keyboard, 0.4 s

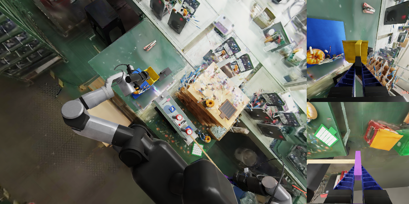R 679 836 -476, -19 96 -22, 63 -5 -77, 18. L 89 859 265, 48 77 42, 58 -64 51, 18. Camera 1058, 15 98 10, 99 -16 0

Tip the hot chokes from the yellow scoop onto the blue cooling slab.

R> x18 L> d8 r7 w9 x18
